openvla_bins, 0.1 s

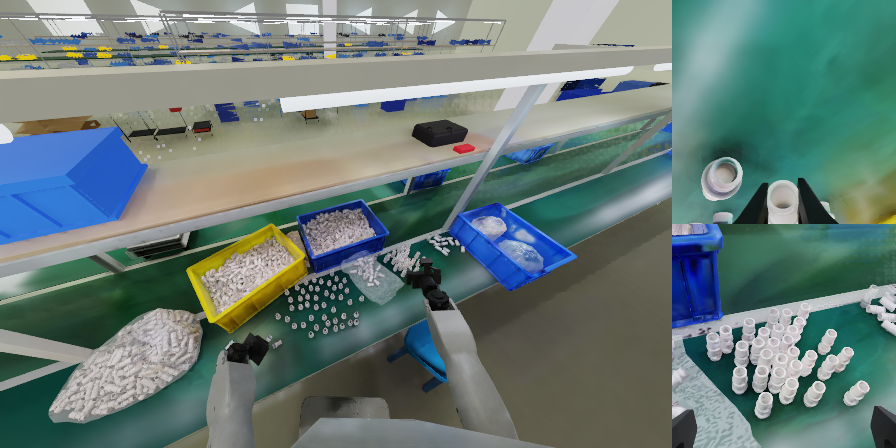R 373 204 848, 10 -34 94, 99 -9 -13, 89. L -305 515 808, 14 36 92, -85 -44 30, 15. Base. Camera 981, 1 -69 -72

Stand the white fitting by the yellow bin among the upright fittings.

128 128 128 128 128 128 252 129 126 124 131 126 142 0 128 128 128
